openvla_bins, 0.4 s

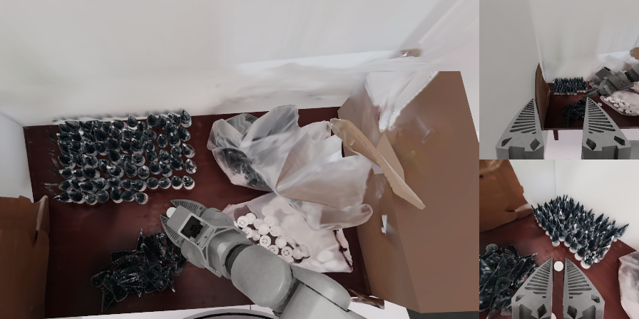R -139 108 815, -57 -20 79, 55 -81 19, 26. L -287 312 566, -8 -82 56, 100 -5 7, 119. Camera 842, 3 -21 -98

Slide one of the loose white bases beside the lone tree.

129 129 128 128 128 128 34 128 128 128 128 128 128 253
